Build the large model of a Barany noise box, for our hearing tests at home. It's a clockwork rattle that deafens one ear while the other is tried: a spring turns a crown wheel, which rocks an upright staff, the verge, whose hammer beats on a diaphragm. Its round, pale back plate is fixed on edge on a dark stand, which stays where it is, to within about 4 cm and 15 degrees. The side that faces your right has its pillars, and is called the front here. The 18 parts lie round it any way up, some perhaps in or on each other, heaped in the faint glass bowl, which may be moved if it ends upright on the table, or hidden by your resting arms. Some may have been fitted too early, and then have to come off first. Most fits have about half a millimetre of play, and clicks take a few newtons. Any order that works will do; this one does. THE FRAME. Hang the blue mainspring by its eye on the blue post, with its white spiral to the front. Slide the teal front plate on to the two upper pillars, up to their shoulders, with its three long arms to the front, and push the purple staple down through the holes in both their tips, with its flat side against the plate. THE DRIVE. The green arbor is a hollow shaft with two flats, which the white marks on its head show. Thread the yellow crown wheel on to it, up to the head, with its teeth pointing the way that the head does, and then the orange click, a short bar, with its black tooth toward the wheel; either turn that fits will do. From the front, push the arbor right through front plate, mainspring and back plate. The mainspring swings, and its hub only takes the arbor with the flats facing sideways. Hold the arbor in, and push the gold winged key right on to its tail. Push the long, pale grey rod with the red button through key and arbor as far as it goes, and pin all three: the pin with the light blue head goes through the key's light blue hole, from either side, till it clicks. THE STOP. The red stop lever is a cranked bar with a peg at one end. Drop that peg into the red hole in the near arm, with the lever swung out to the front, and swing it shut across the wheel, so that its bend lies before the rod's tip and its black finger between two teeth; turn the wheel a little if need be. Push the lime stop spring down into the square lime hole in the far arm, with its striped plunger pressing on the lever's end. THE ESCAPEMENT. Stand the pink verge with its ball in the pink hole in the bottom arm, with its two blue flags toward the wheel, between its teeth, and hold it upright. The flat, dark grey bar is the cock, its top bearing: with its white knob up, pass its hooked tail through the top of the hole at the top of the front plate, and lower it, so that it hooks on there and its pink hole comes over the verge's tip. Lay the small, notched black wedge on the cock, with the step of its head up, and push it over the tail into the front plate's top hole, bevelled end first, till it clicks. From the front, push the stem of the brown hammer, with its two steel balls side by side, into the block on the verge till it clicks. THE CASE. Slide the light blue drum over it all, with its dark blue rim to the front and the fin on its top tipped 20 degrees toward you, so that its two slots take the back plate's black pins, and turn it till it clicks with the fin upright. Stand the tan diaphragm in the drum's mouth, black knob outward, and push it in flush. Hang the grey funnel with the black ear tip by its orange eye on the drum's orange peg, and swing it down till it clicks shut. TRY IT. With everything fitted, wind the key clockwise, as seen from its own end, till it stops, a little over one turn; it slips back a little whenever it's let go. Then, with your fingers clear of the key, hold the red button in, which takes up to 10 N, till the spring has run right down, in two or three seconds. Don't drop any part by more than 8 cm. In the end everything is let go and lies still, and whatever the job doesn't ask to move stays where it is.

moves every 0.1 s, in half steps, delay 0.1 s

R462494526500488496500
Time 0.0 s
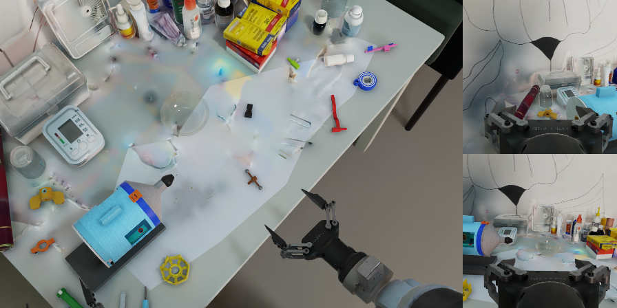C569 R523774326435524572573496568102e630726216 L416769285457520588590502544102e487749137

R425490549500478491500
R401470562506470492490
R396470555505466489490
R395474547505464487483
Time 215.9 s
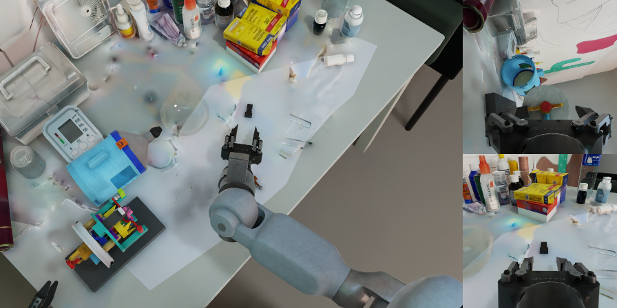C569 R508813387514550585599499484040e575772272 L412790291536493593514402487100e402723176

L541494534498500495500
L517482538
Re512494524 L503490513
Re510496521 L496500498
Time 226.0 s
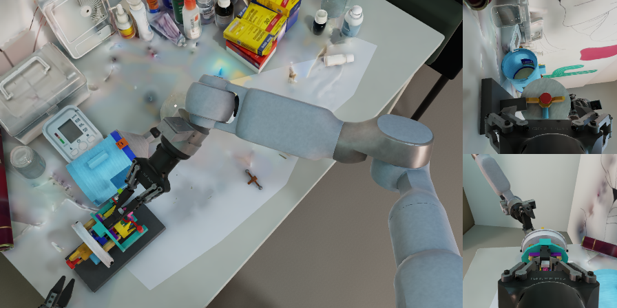C569 R443777321434548442433499575017e573732336 L418790294534494594509401490101e403722173

R496490503
R497494501
R499496502
hold
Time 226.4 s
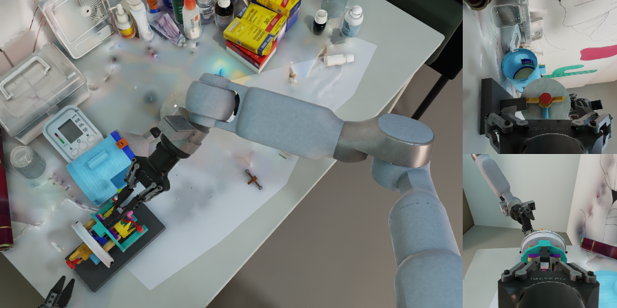C569 R443776322434548442434499575017e573732336 L418790294534494594509401490101e403722173

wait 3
R501502498
R501502498501500503490
R501504498
R501508498
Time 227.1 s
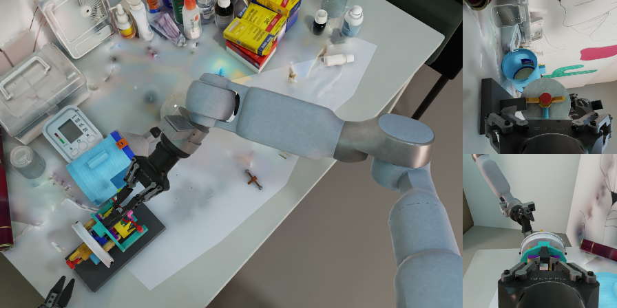C569 R443775322433547442433498575017e574732336 L418790294534494594509401490101e403722173

R500510500
R502512501
R500512500
R498512499
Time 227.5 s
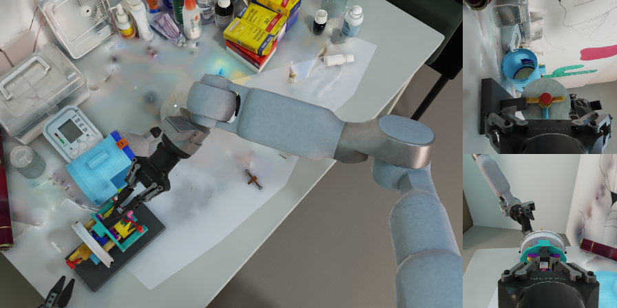C569 R443776322433547442434498575017e574732335 L418790294534494594509401490101e403722173

R499508497
R501508498
R501506498
R502506496
R502506496
R502506496
R501504498
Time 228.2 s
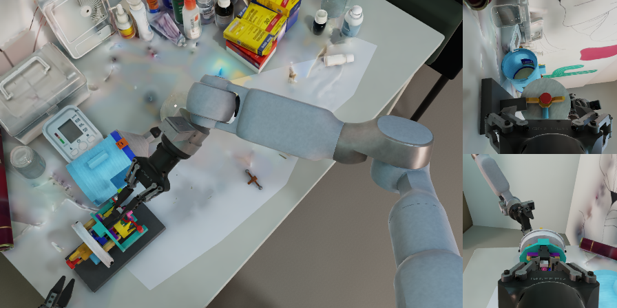C569 R443777322433547442434498575017e573733335 L418790294534494594509401490101e403722173

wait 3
R499502497
R496502495499498497490
R494502495
R493498496
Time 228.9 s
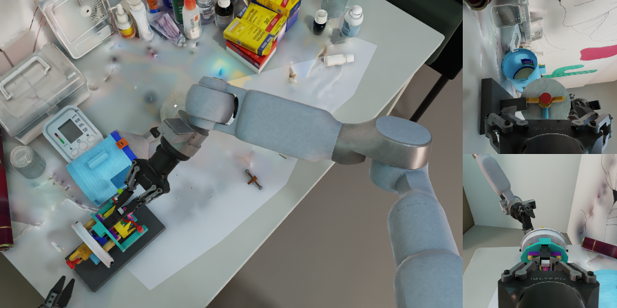C569 R442778321434547441433499574017e573733335 L418790294534494594509401490101e403722173

R495500497
R495500497
R496498498
hold
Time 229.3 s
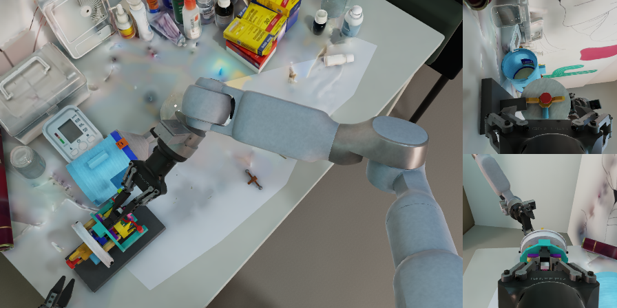C569 R441778320434547441433499574017e571733335 L418790294534494594509401490101e403722173

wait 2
R496498495
R491498491
R488498489
R489498490
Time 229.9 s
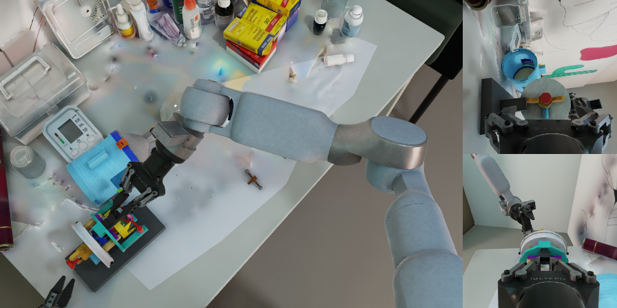C569 R440778319435548441433499574017e571733335 L418790294534494594509401490101e403722173

R488498489
R488498489
R487498486
R487498486
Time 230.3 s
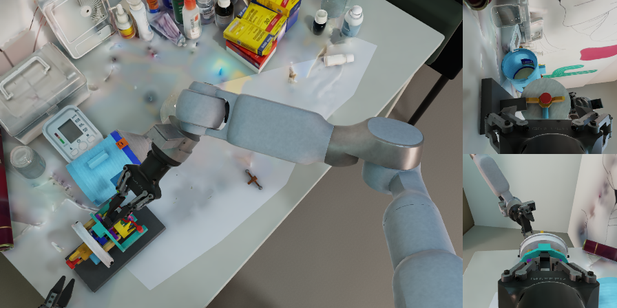C569 R438778318435548441433499574017e570733335 L418790294534494594509401490101e403722173

R489498490
R493498492
R495498493
R494498495
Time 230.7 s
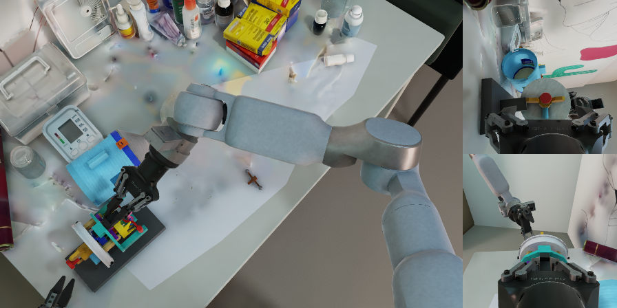C569 R437778317435548442433499574017e569733335 L418790294534494594509401490101e403722173

R494498495
R494498495
R496498495
R496498495
R496498495
R496498495
R496498495
R497498496
R497498496
R497498496
R497498496
R497498496
R497498496500498500514
R497498496500498500506
R497498496
hold
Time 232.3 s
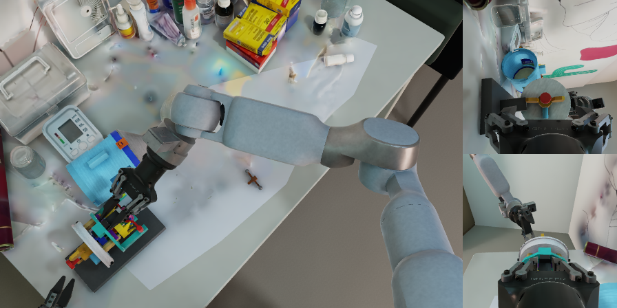C569 R437778316435548441432499574023e568733335 L418790294534494594509401490101e403722173

hold
hold
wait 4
R512492513
R524482523
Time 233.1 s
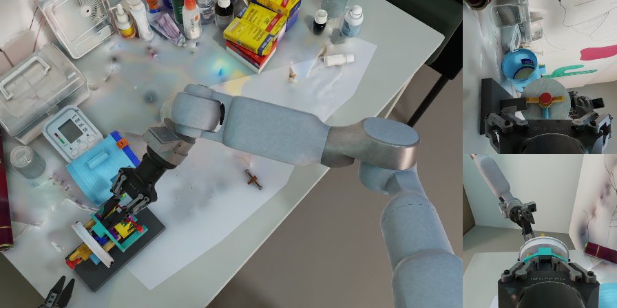C569 R437777316435548441432499573023e569733335 L418790294534494594509401490101e403722173

R540474541
R548470547
R543474544500504500500
R547488540
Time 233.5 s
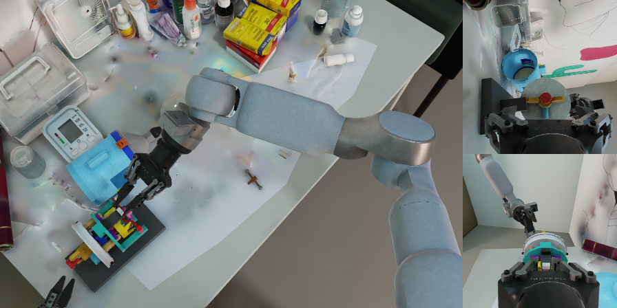C569 R446772325435548441433500574023e576730337 L418790294534494594509401490101e403722173

R558500536499502502500
R564508542500504500500
R543508526
R542510524
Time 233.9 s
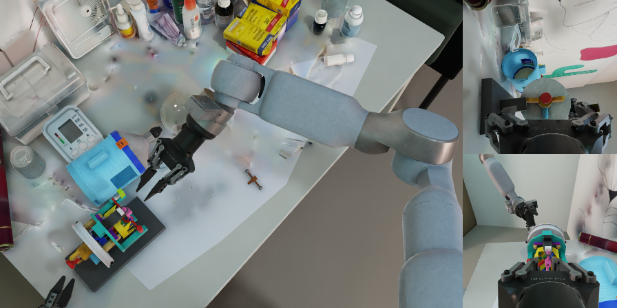C569 R457773332434548442434500575023e584728336 L418790294534494594509401490101e403722173

R552514526499502502500
R565522540
R544514527
R544514525
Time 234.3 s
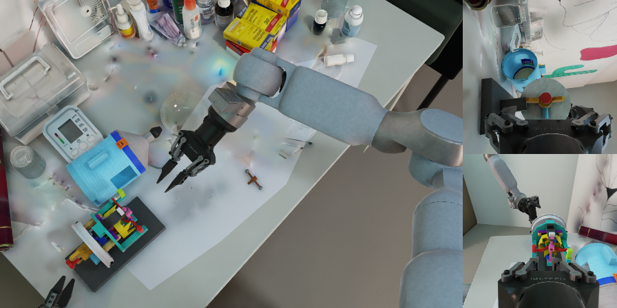C569 R467776337433547443435499576023e590727335 L418790294534494594509401490101e403722173

R553518527
R566528538500504500500
R543518526
R544518525e525484499
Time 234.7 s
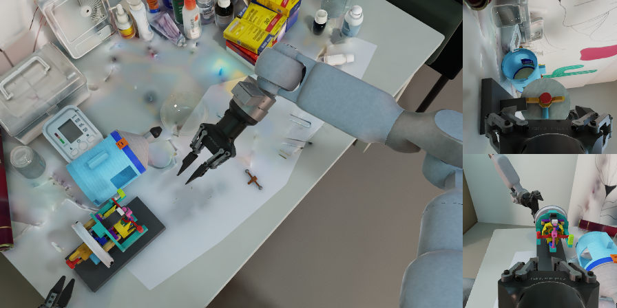C569 R477779342432547443435499576023e596725334 L418790294534494594509401490101e403722173

R552520526500502500500e525482499
R567532536
R545522523
R543524522499504497500
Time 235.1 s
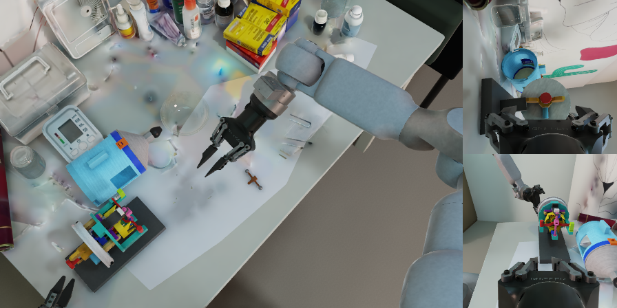C569 R486782346432547444436498577023e600723334 L418790294534494594509401490101e403722173

R553526525
R567534532
R545524523
R542524524498504499500e510486503
